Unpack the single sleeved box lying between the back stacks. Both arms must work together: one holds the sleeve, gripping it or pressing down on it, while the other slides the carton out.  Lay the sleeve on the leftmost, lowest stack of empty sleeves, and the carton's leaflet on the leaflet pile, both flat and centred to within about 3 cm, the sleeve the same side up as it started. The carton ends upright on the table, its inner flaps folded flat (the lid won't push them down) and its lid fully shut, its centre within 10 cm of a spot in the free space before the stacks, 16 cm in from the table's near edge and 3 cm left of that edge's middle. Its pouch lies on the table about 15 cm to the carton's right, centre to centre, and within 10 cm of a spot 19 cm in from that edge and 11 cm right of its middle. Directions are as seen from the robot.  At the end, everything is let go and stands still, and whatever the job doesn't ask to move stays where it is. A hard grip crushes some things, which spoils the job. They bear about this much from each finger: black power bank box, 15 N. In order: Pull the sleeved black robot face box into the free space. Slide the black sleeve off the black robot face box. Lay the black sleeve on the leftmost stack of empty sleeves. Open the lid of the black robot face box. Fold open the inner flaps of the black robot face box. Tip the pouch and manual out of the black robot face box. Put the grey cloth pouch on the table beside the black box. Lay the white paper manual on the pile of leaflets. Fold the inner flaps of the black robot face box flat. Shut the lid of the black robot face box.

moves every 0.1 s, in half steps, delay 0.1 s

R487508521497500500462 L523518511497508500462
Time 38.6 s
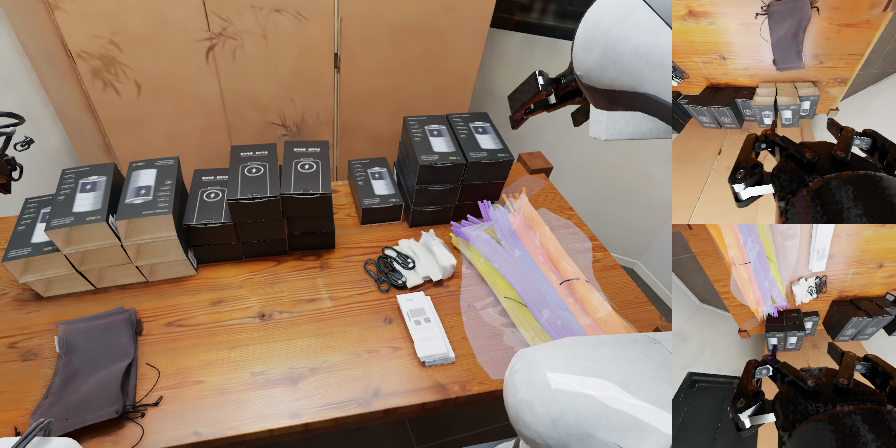C545 R570582385490586550401497485088e577541234 L389587349492588547402502478088e428543205

R476514541496500499462 L544534521494516503462
R467518557493500499465 L558546529493520501465
R479508536496500499475 L534526519497512500476
R482506530497500500485 L531524517497512500486
R475510534497500500495 L541532518494516503500
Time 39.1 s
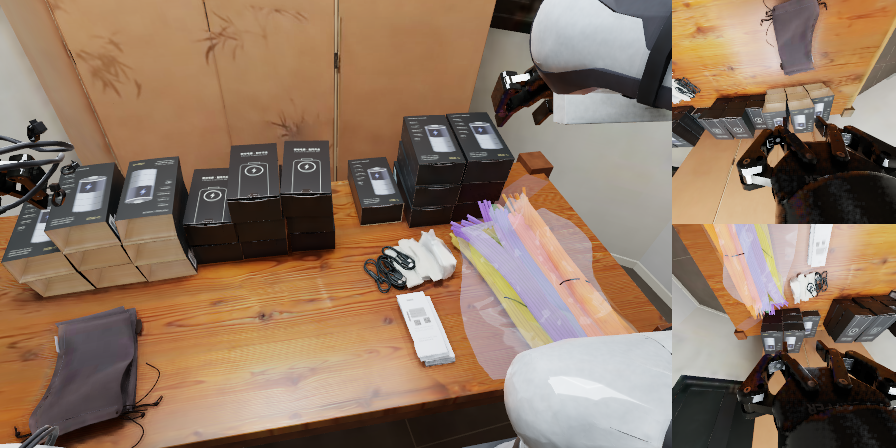C545 R565585394491588546401498485052e577532245 L398594354496590544400500490052e423539207

R465520553494500500500 L560546528493520501500
R478512540 L536526521497512500500
R482508533496500499500 L531524517497512500500
R475510534496500499500 L540532517493516501500
R467518551493500499500 L558546526492520500500
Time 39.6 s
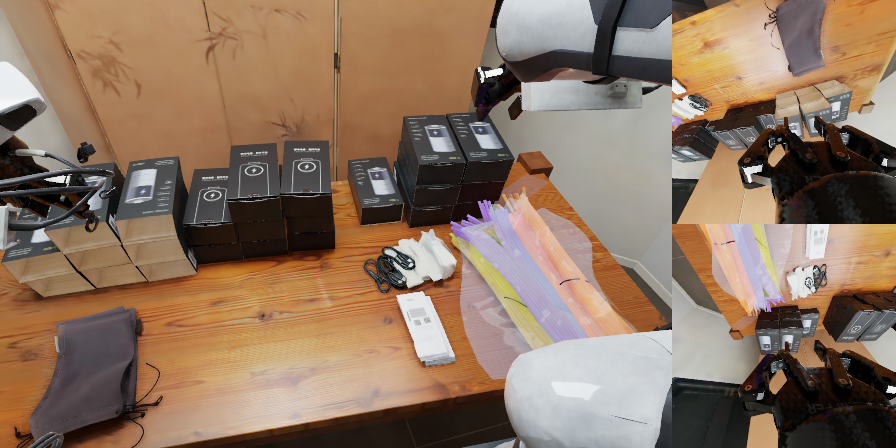C545 R559589403492590543401498485049e576524256 L408602358500592540400499504050e418534213

R479512538 L537526522496512501500
R482506533497500500500 L531522517497512500500
R475508534497500500500 L541530518496516501500
R465518553493500499500 L558546526493520501500
R479514538 L537528522496512501500
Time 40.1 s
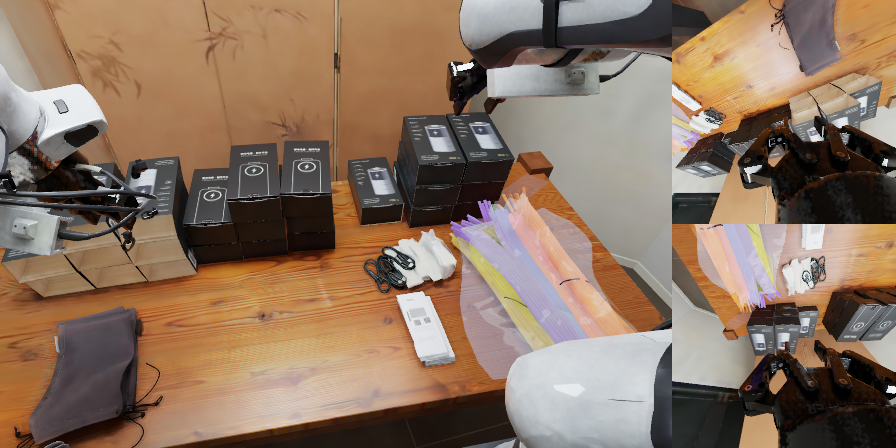C545 R553592413493592539401499485049e573519270 L420611363505594535402498520050e413527223

R482508533497500500500 L531520520497510500500
R478508534497500500500 L541526518496514501500
R467518551493498499500 L560546525492518500500
R478514540 L537528522494510500500
R483508534496500499500 L531520520499508499500
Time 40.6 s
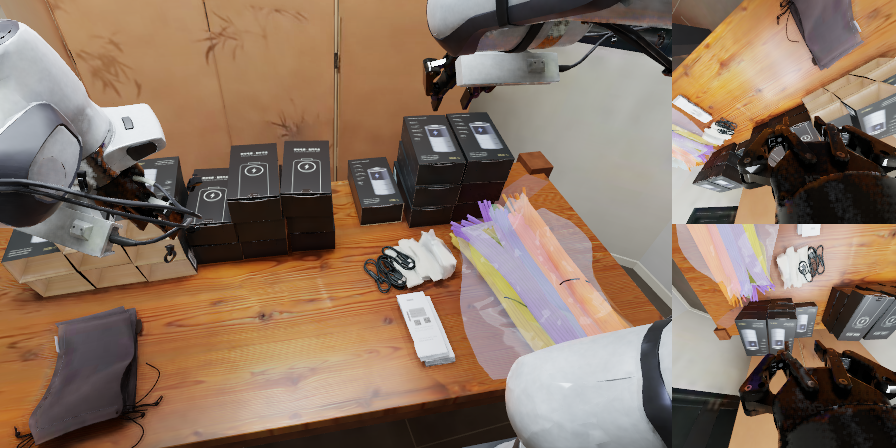C545 R546597424493594535401499485049e571515285 L432620368508595529405498532050e412520238

R479508533496502499500 L543524519499510499500
R468518550494500497500 L561542526496512499500
R479514538 L538528524496506499500
R482508533496500499500 L534520522497504497500
R479508536 L544522521499504496500
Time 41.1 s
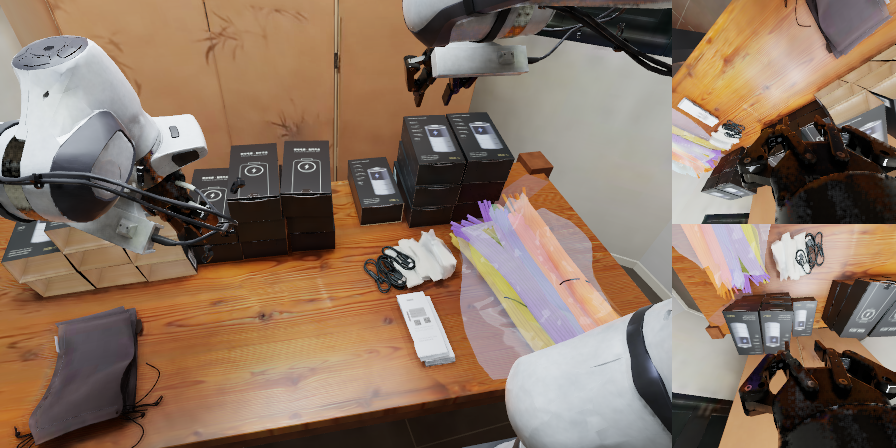C545 R541600433494595531401499485049e568515299 L442627374510596526408500539050e414516252

R468518553493500499500 L561538529497506497500
R479516538 L538526524
R482508533496500499500 L536516521500502497500
R478506534496500499500 L545518522500500494500
R468518550493500499500 L564534529497500494500
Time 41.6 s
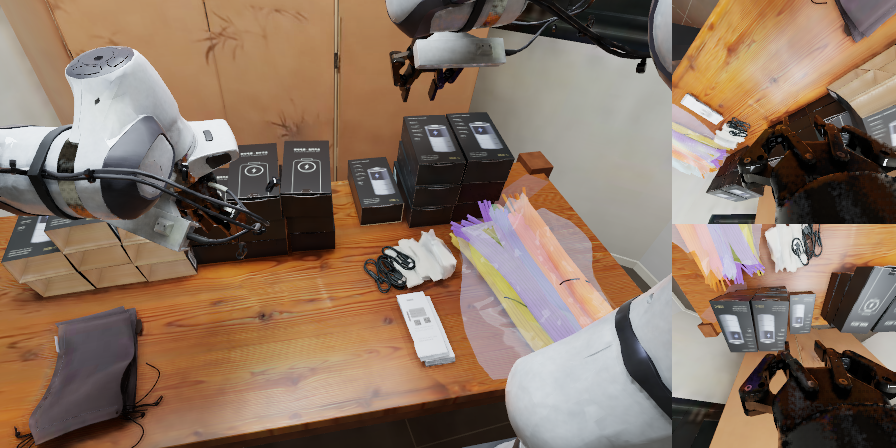C545 R536603443495596528401499485049e566516311 L453632379514596524409502542050e417515264

R479514538 L540526525
R482508533497500497500 L537516522500498497500
R478508534494500497500 L545516522501496493500
R467518551493500499500 L565530531500494492500
R481516540 L541524524500496494500
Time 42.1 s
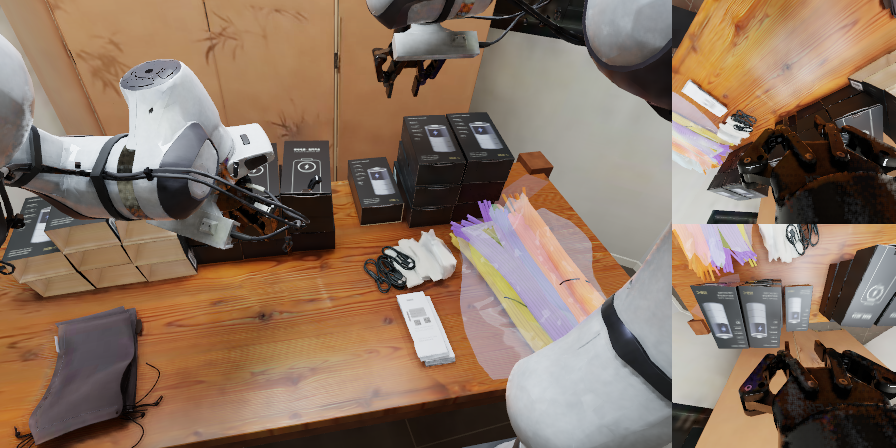C545 R529607453496597523401499484049e563520323 L466639385518595524408507540050e423515276

R485508533497500497500 L536514524501494496500
R476506533494500497500 L545514525501490493500
R467516551493500499500 L567526532501488490500
R479516538 L544522524500492494500
R485510533497500497500 L537514522503490494500
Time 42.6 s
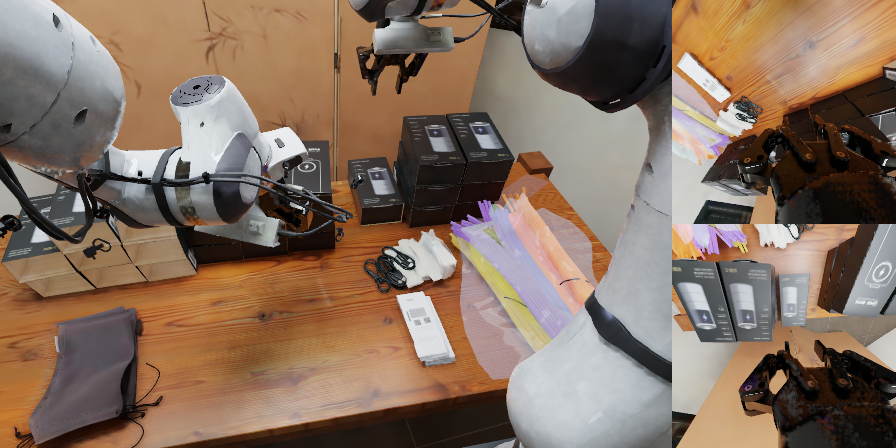C545 R523611464496598519401499484049e560528338 L478644392521594526406512533050e430518287

R478508534494500497500 L546510528503486491500
R468520553493500499500 L567522535503484489500
R482518538 L544520524501490493500
R486514528497500497500 L537512522503490494500
R483516526496500499500 L545512525503484491500
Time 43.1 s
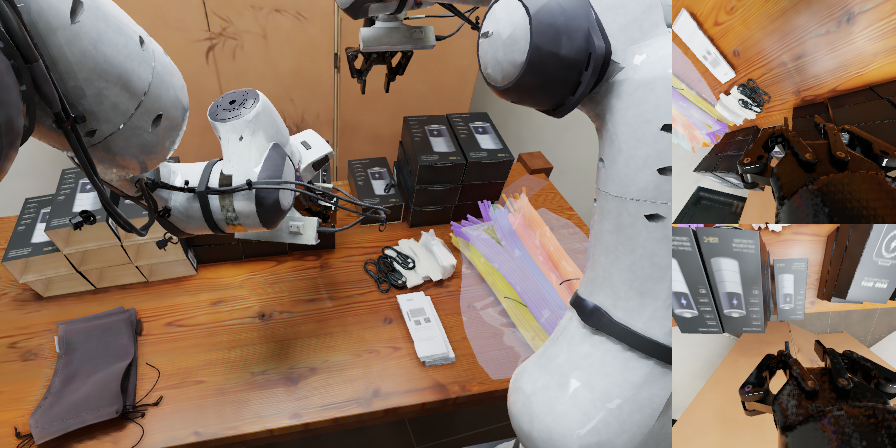C545 R518615473497599515401500484049e556538349 L490648398524592531404518522050e437522296

R475532543494500497500 L567522535503482489500
R486526531 L544520524501490493500
R492516520497500497500 L536512524503490494500
R493516513 L544510526503484491500
R492534523496502499500 L567522535503482489500
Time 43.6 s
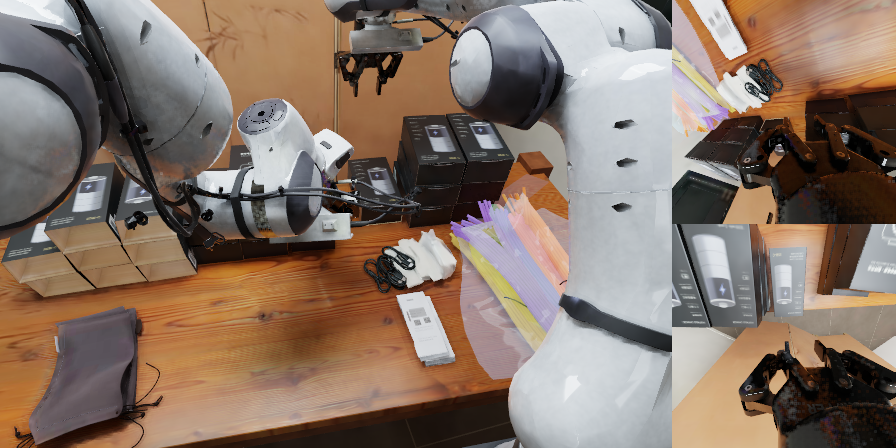C545 R514621479498599512401500484049e553547357 L501651405527589536404525510050e443527302

R493528518 L543520525501488493500
R494520511 L536512527503488494500
R497522506497500500500 L544510526503484491500
R497538509 L564522532504484490500
R497530511 L541522524503490494500
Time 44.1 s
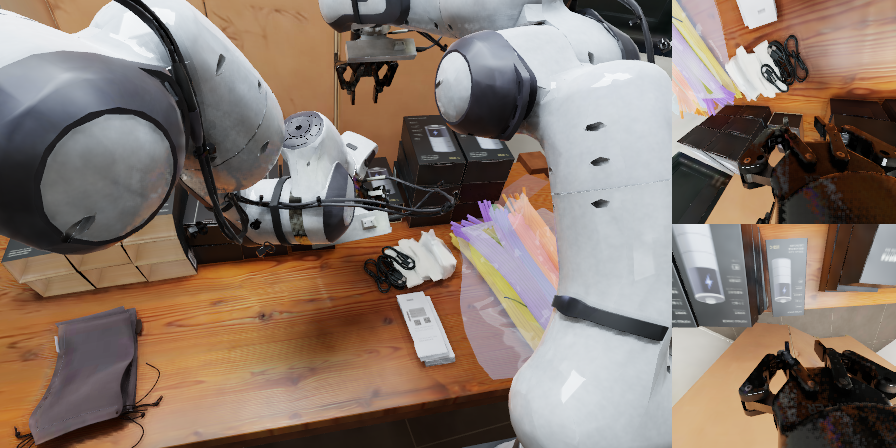C545 R513629482499600509401500485049e552554362 L515655412529586541406533497050e452533307

R497518509 L524510521501492496500
R499512504499498499500 L526502517500490494500
R497520506 L533510515501490496500
R499518507 L527514512501492496500
R499510504 L518508513501494499500
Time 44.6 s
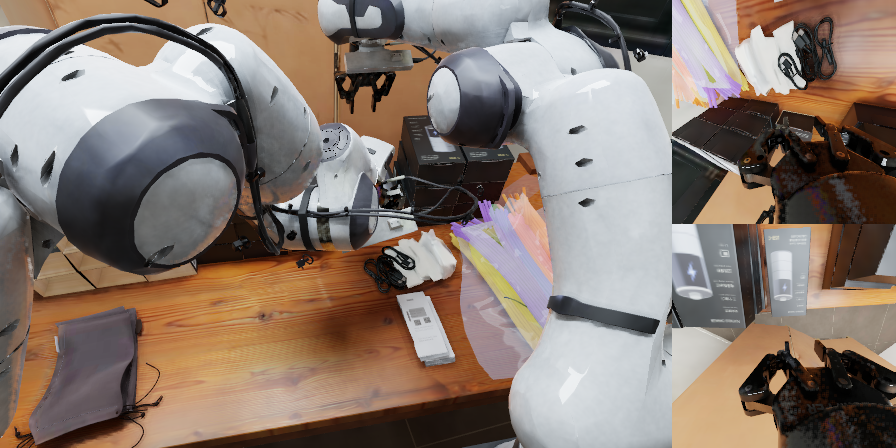C545 R513635484499600508401500484049e551559364 L523658416529584545408538490050e459540310

R500506503499500499500 L511504511500496497500
R497508503 L514504508
R499510504 L513506507500496497500
R500508503 L511506508
R500508503 L513506507501496499500
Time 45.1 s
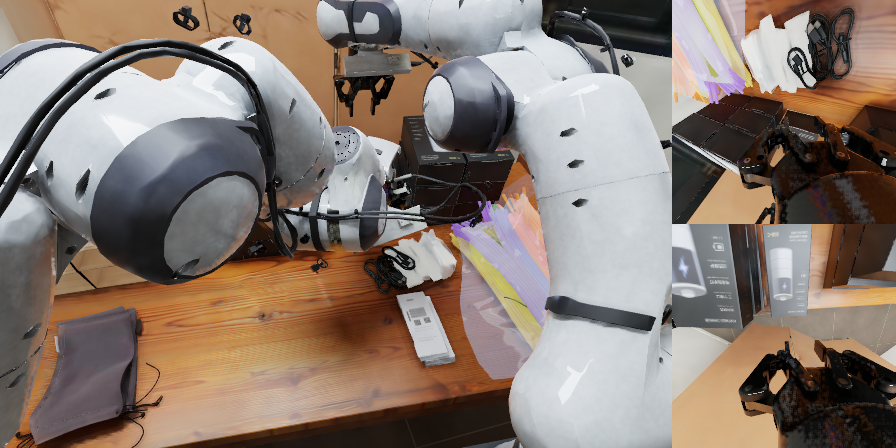C545 R513637485500600507401501484049e550562366 L526659419530583546409540487050e462542311

R499506501 L510504504
R499504501 L503502503
hold
hold
hold
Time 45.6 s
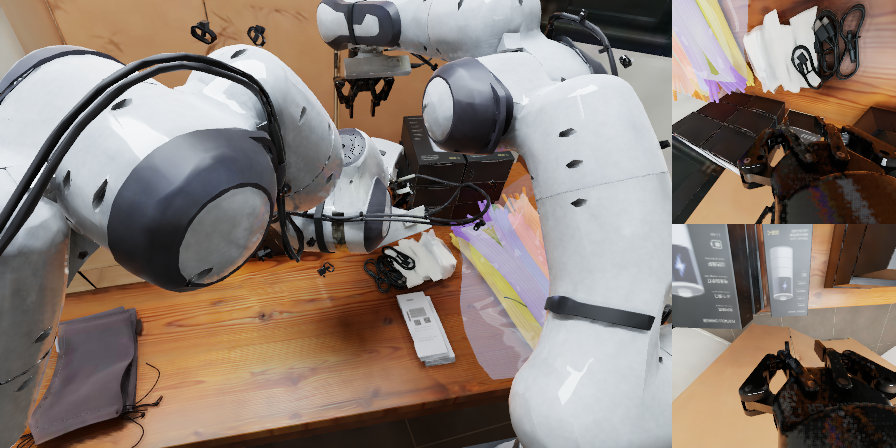C545 R513638485500600507401501484049e550563366 L528659420529583547410540486050e464544311

hold
R500530500497500500500
R501560499
R501556501496500501500
R500550503497500500500 L502516510
R501550499494500500500 L502532521
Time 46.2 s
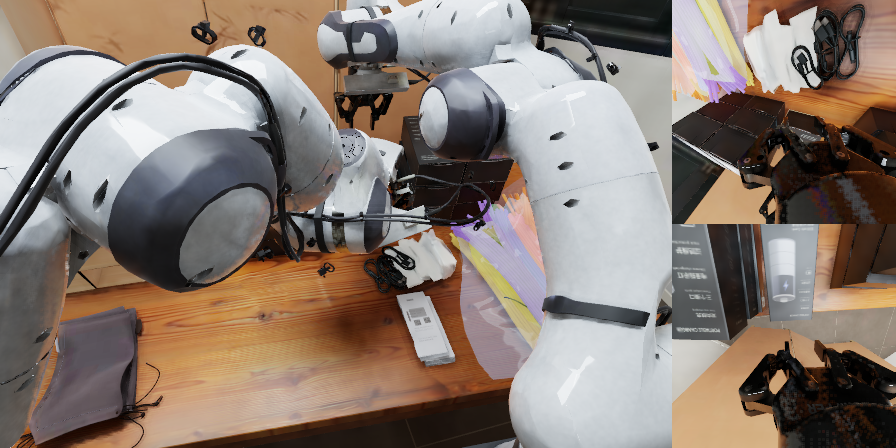C545 R513648485500600505401501484049e550567368 L528660420529583547410540485050e464544312

R499550499 L502530521
R500556503497500500500 L503524523
R501552499496500501500 L506524520
R500546497 L502524518
R499546501497500500500 L500526520
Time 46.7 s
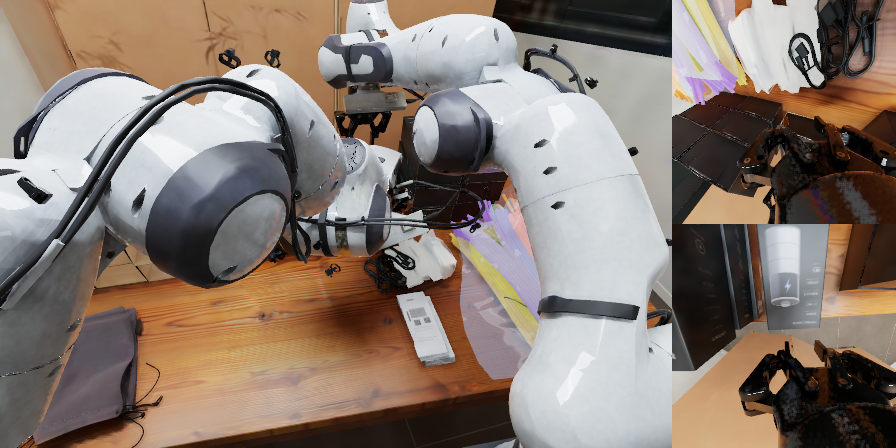C545 R514662484501600501401501484049e549574370 L528668425529583547410540485050e465550317

R500538500 L503516517
R500542500497500500500 L503520517
R500536503 L500518514
R500518494494500500500 L500508517
R501510487490500499500 L500502517
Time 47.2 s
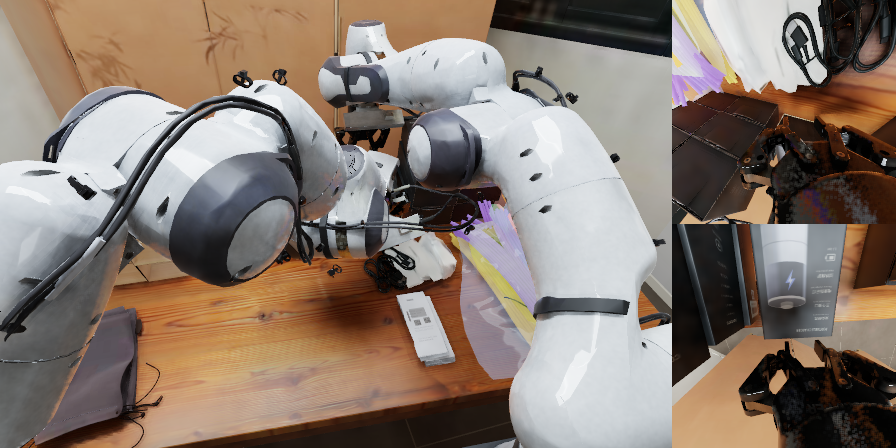C545 R514672484501600499401501484049e549582372 L528673429529583547410540485050e466556320

R501510484489500500500 L499504518
R499510493494500500500 L499502513
R500504492 L500500511
R500498489 L499500513
R501498484 L499500516
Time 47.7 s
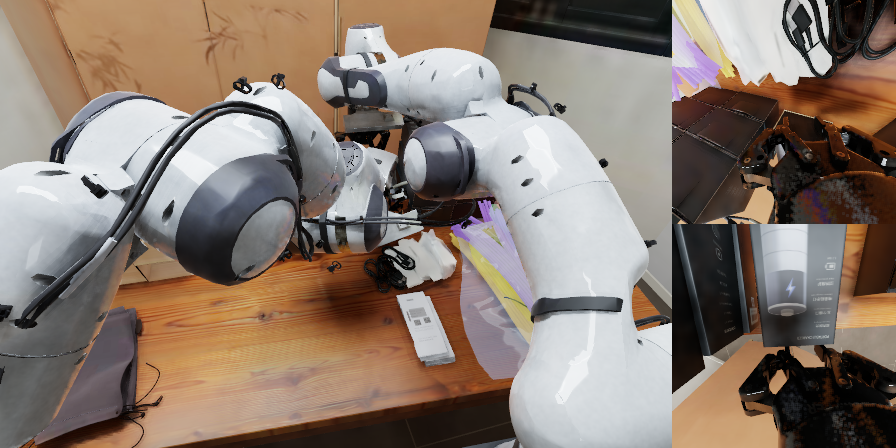C545 R514674481502600494401501484049e548586372 L528673432529583547410540485050e466557322

R504502484 L496502516
R504504484 L496498516
R501502484 L494498514
R501504484494500500500 L494498514
R501504484494500500500 L493498516
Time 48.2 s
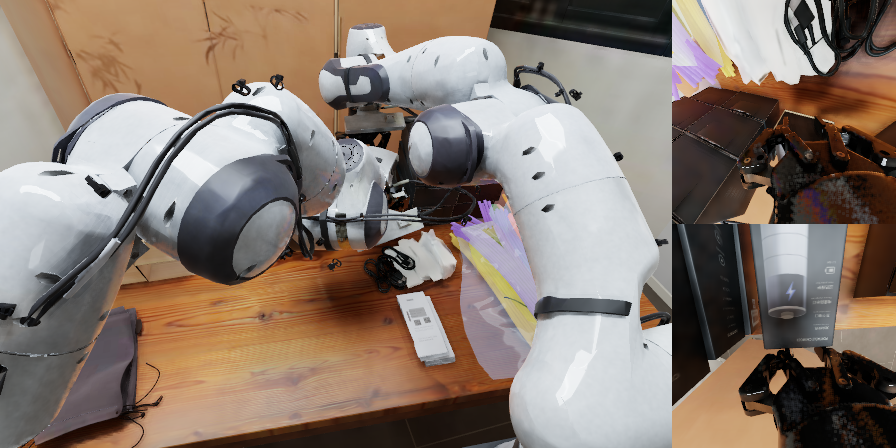C545 R515673481501600496401501484049e549579371 L528673432530584546410540485050e465557322

R501504484494500500500 L493498516
R501504484494500500500 L492498514
R501504484494500500500 L492498514
R501504484494500500500 L492498514
R501504484494500500500 L492498514
R501504484494500500500 L492498514
R501504484494500500500 L492498514
R501504484494500500500 L492498514
R501504484494500500500 L492498514
R501504484494500500500 L492498514
R501504484494500500500 L492498514
R494484483494500500500 L485478513
R486464480494500500500 L477458512
R487436470494502500500 L477428500
R491428460493502499500 L479416490
R497426452493502499500 L487412482
R497426452494502500500 L487414482
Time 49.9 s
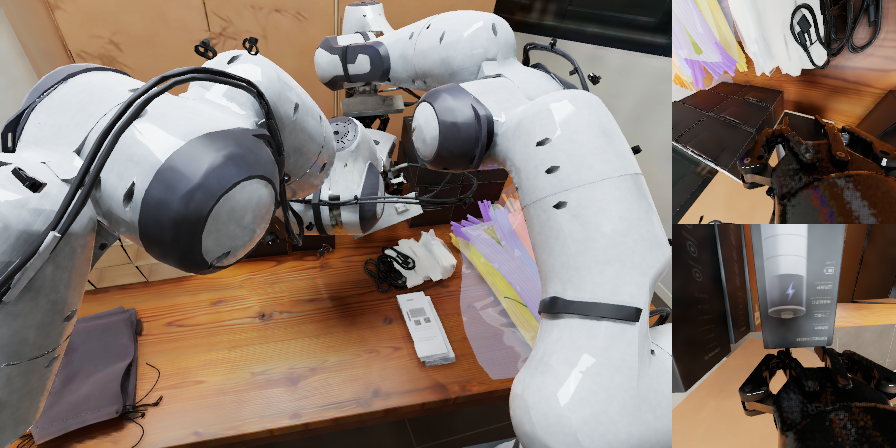C545 R512659478502600496401501484049e549570368 L526660430530583546410541486050e462548317

R498424451 L489412480
R498422451 L489410480
R497422449494500500500 L487412479
R495424451494500500500 L487412482
R495426448494502500500 L483414475
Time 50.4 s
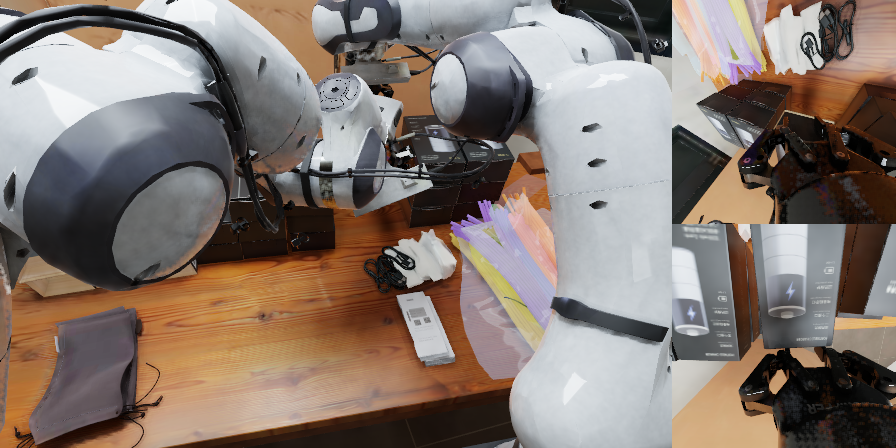C545 R512638470502600496401501483049e550552360 L526638421530583546410541486050e457534304

R495428442493506501500 L480416469504502501500
R491446435494510500500 L470436462503508500500
R490464434494512500500 L463454458503510500500
R488480441494512500500 L463470466501510501500
R490490439494514500500 L462478465503512500500
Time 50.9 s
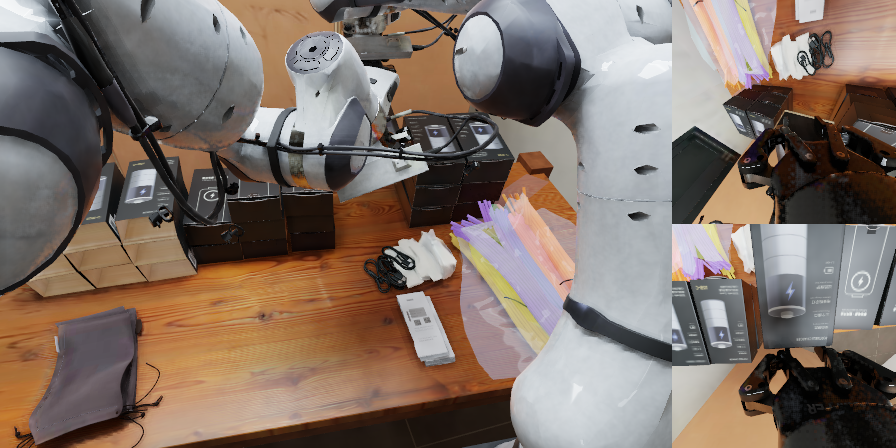C545 R510622459501600495400501490049e552539350 L521623409533584544409540491050e446523292

R488496435496516501500 L457486461503514500500
R485500429497516500500 L453492457503514500500
R485502429497518500500 L453492457504516499500
R488506429496520501500 L453496459504518499500
R485508432496518501500 L452498461504516499500
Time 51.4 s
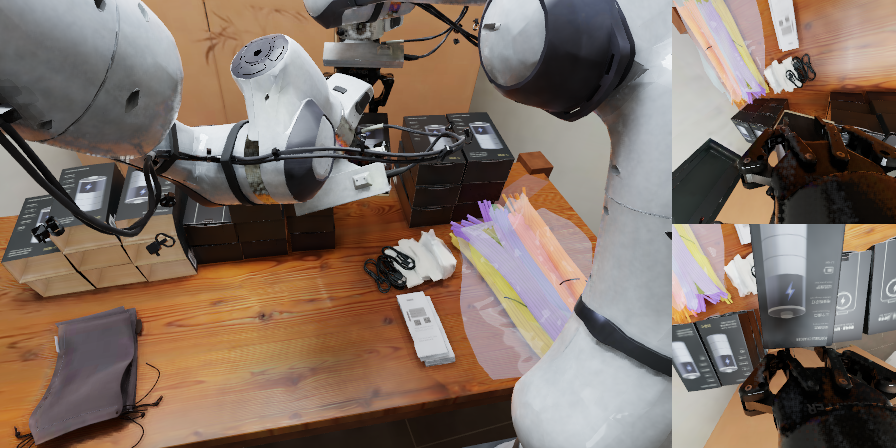C545 R508621446500600495400501505049e554531340 L511621396539584539408540505050e434518284

R484506431496518501500 L454494461504514499500
R484506428496518499500 L454494458503516500500
R484508428496518501500 L454496461503516500500
R482508429497518500500 L454496461501516499500
R484508425496520501500 L454498461501518499500
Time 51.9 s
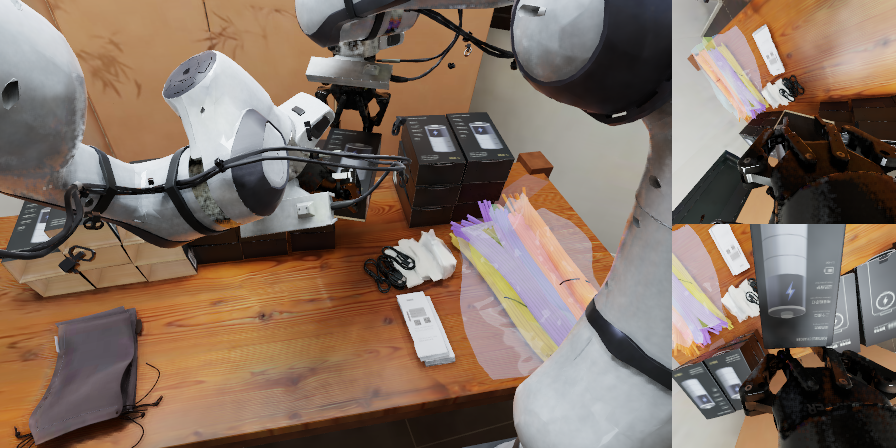C545 R505622432500600495402501521049e555524330 L500622382545584532411540520050e421515275

R484508428496518501500 L459498462501516499500
R484512428497520503500 L456504465504518499500
R487518425497524500500 L454510464504520499500
R484520428497520500500 L457510466501520499500
R485522429499522501500 L457510469501520499500
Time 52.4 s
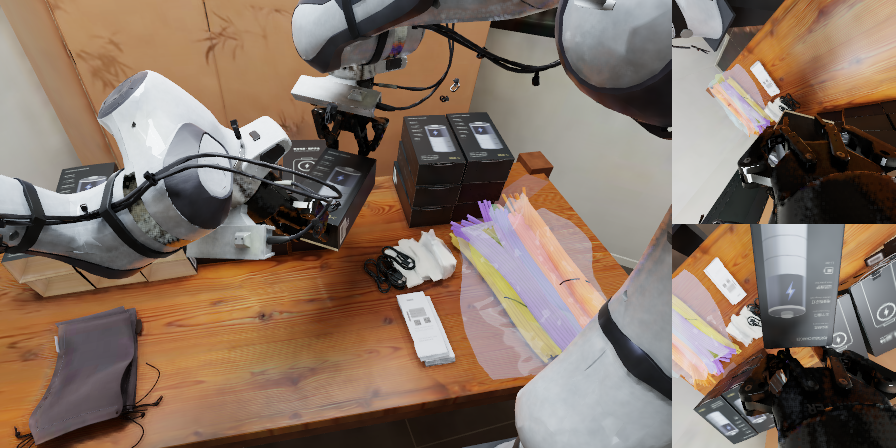C545 R503625417499600495408501539049e557520320 L489626369550583523416541536050e409515268

R488528429497528503500 L454516472503524500500
R488528438497520503500 L463516478503518500500
R487530439497520500500 L464518482503520500500
R490536434496528501500 L463526481503526500500
R488532444497520503500 L469522486501518499500
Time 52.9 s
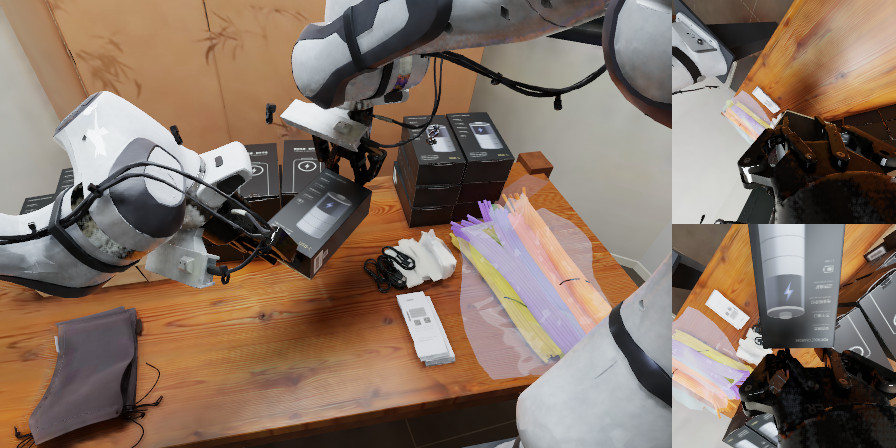C545 R502631405497600495419501558049e560517313 L479632360554583512425540553050e401517264

R488530446500520503500 L473520490503518497500
R492534439497526500500 L473528488503524500500
R488534446499520501500 L476526490500520500500
R487532451500520503500 L479524493500518500500
R490534445497526503500 L477530492503524500500
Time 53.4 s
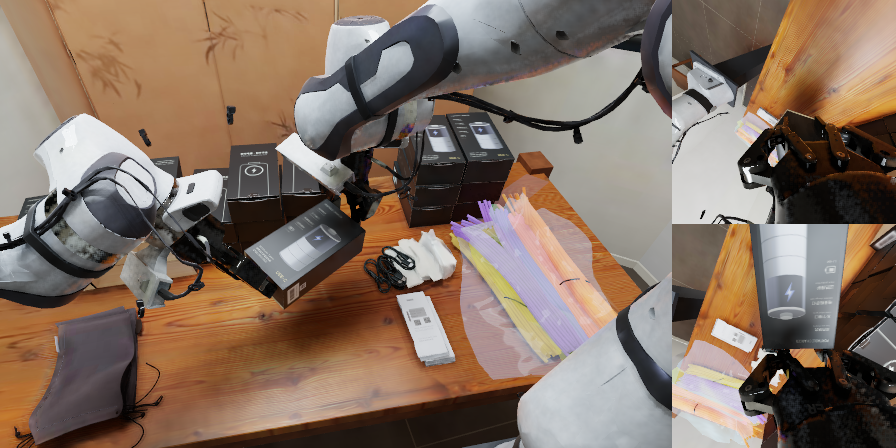C545 R503640393496600496432500573049e561516308 L471640355556583502437541567051e399517267

R484532448499520501500 L477528492501520499500
R485532449500520500500 L482524493501520499500
R488534444499526501500 L480528492501524499500
R484530448500520503500 L482526490499520499500
R483530449500520503500 L484526493500520500500
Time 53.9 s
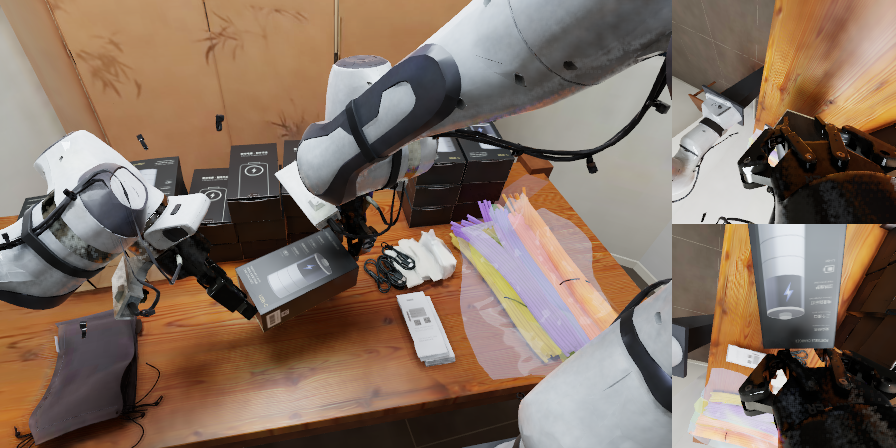C545 R502649381496600496448501586049e561516305 L463649351555583490453540578051e402517273

R484532445499524501500 L484528493501524499500e543496534
R483530449500520503500 L484528490499520499500
R483530452501520501500 L489526492499520499500
R483532446499524501500 L487528493501524499500
R478530451501520501500 L487530490499520499500
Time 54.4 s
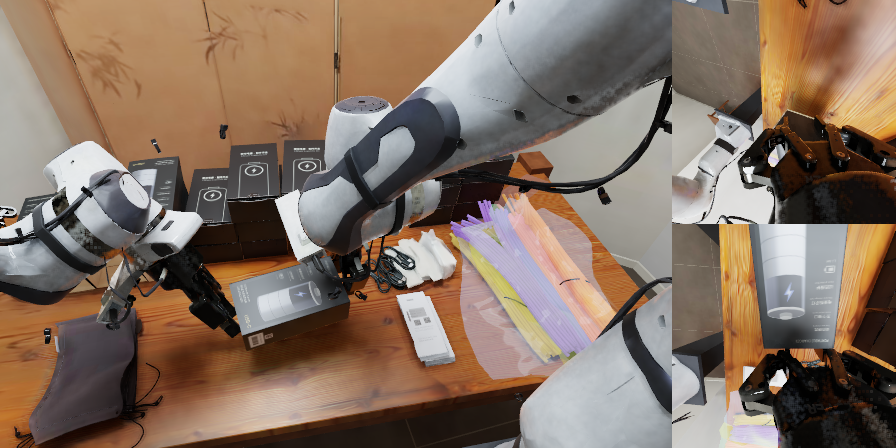C545 R501657370495600497466501594049e560516303 L457657348552583480469540586051e412516280

R483532461503518503500 L494530494499516499500
R486530466500516503500 L500526497501514499500
R480532466500514503500 L497528494500512497500
R483522478500510503500 L501518496500508497500
R486518489 L507514501
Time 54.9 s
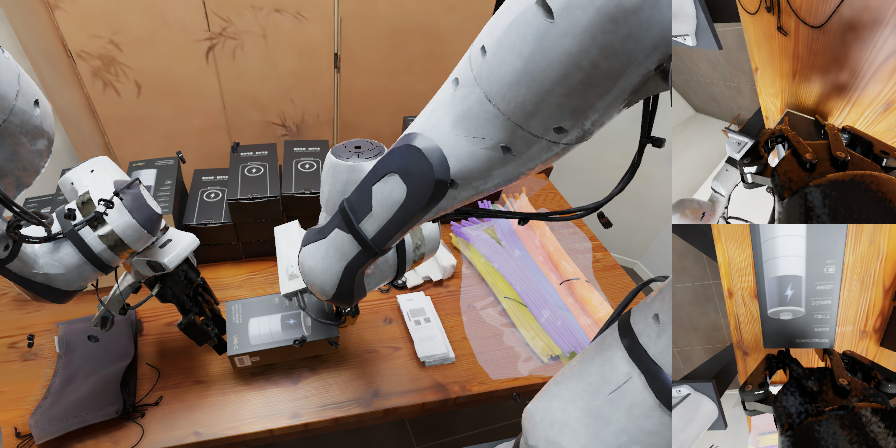C545 R500666360494600498480501598049e557516305 L453666345548583473482540590051e427518289

R487518496 L510514501
R489520497 L510518501
R489516497 L510514501
R487510499 L511510503
R489510497 L511508503
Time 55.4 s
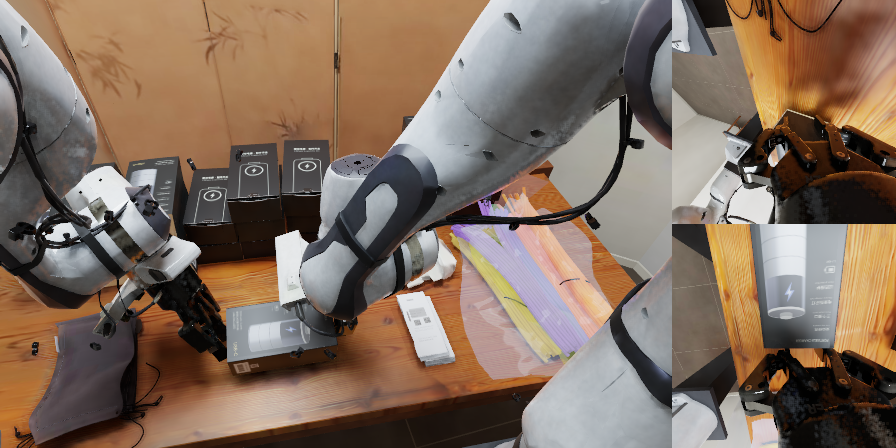C545 R499671359494600498481501598049e555517309 L452670345548583472483540590051e435520293

R489512497 L511510503
R489512500 L511510503
R489506500 L511504503
R489500500 L511498503
R489498497 L511496500
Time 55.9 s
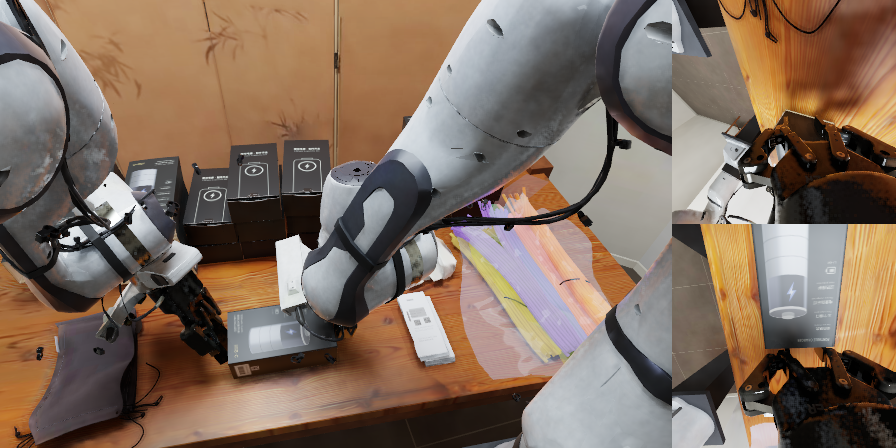C545 R499673360493600498481501598049e553518312 L452673345548583472483540590051e438522296

R489498497 L511496500
R489498497 L511496500
R489498497 L511496500
R489498497 L511496500
R489498497 L511496500
R489498497 L511496500
R489498497 L511496500
R489498497 L511496500
R489498497 L511496500
R489498497 L511496500
R503494500 L491490497
R517488503 L470484493
R520468500 L466482492490486493500
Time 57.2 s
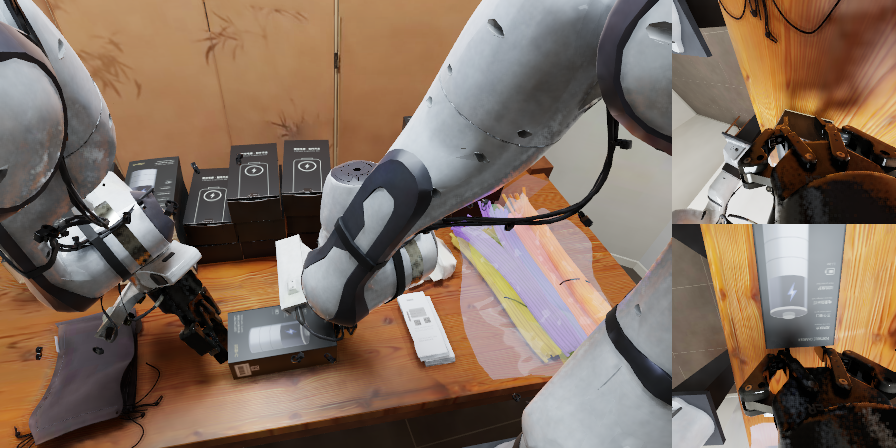C545 R500673360493600498481500598049e554518310 L451672345548583472483540590051e438522296

R517452494 L476484490483474489500
R496442487500500497500 L490490496477468486482
R487444485500500494500 L493494499476464487482
R467472482501502484500 L493494499476462485485
R453494482504502476500 L494492500474460483500
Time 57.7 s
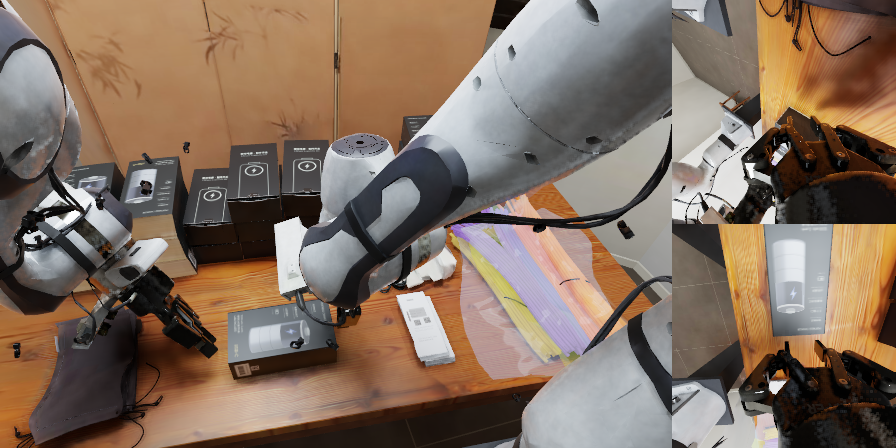C545 R500661358496600499481500598049e560515299 L446669345564573475465557574035e435523300

R445512485504500473500 L497492500474460483500
R448514491504500476500 L497494503474460483500e488512530
R473518499503502486500 L500492500474460483500e482510524
R489522500503502494500 L497492500474460483500
R504520501 L499494499476460485500
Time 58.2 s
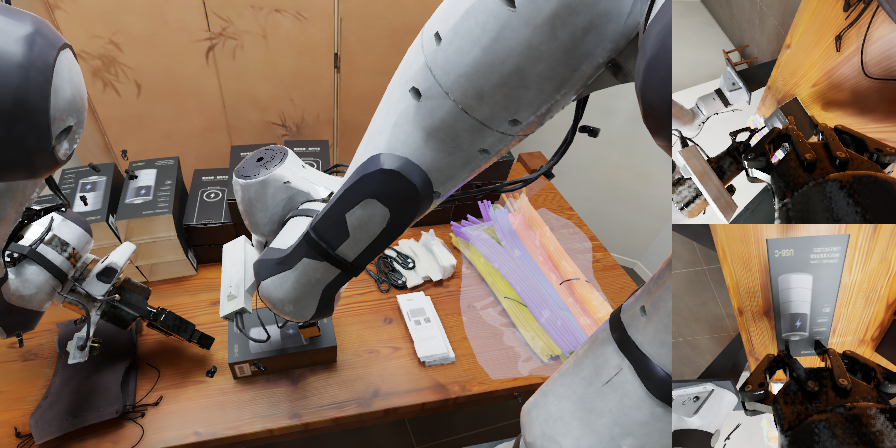C545 R489663354514599502482501598049e553517307 L445666345581557488452577542032e433526307

R501512501 L500496500476460485500
R500508500 L501494499474458483500
R500512500 L500492500476458482500
R500510500 L507496501480466483500
R500510500 L510500501481470485500
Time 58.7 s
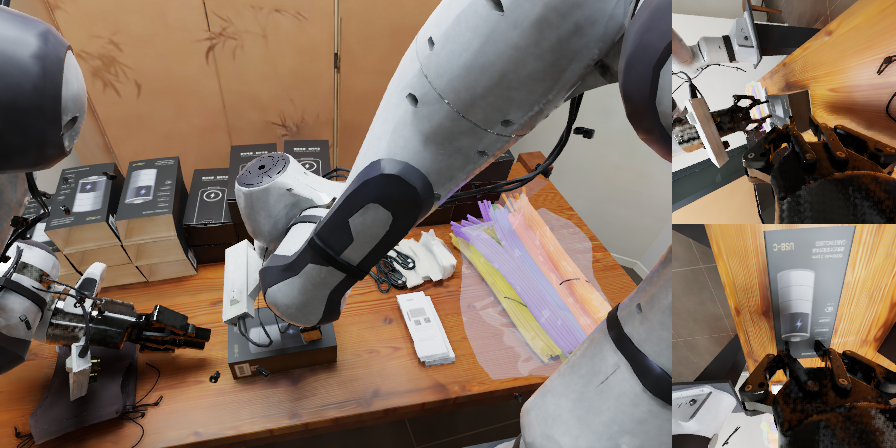C545 R489665355514599503482500598050e552518309 L445664346589544510456590505032e431529311

R500510500 L527510504487484485500
R500510500 L541518504496494484500
R500510500 L530516504500500492500e503524531
R500510500 L509508503e493506510
R499510499 L494492500
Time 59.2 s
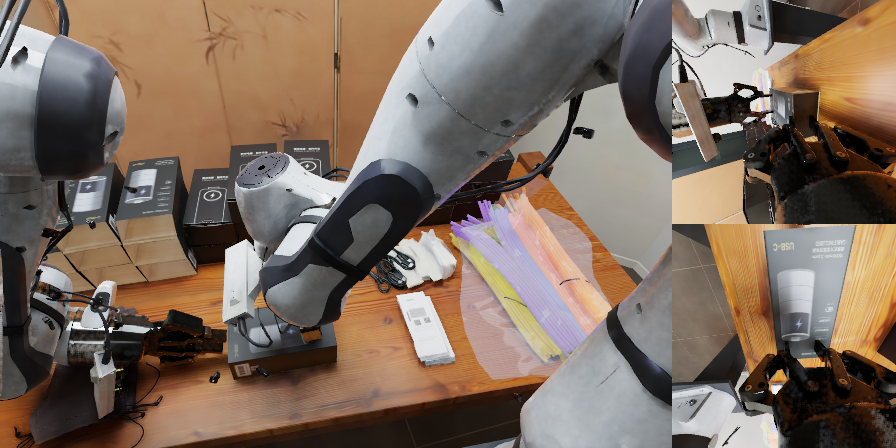C545 R489665355514599503482500598050e552518309 L451667348592535516465594494032e433534318

R499510499 L497494494
R500510500 L503500494
R500510500 L503500494
R499510499 L501500496
R499510499 L501500496
R500510500
R500510500
R499510499
R499510499
R500510500
R500510500
